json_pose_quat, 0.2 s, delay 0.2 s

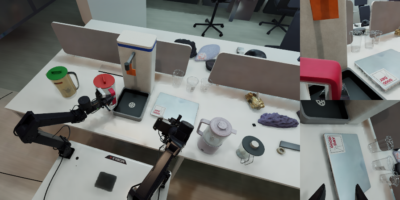R 244 -274 264, 75 41 -53, 66 -33 68, 37. L 356 99 236, 81 -58 -3, -58 -81 -2, 12. Camera -210 -290 1056, 58 15 -80, 27 -96 1
{"right": {"position": [0.244, -0.274, 0.264], "rotation": [0.103, 0.661, 0.571, 0.476], "gripper": 0.037}, "left": {"position": [0.356, 0.099, 0.236], "rotation": [0.208, 0.681, -0.225, 0.665], "gripper": 0.012}}

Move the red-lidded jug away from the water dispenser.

{"right": {"position": [0.246, -0.299, 0.269], "rotation": [0.187, 0.633, 0.569, 0.491], "gripper": 0.036}, "left": {"position": [0.399, 0.125, 0.262], "rotation": [0.160, 0.665, -0.171, 0.710], "gripper": 0.000}}
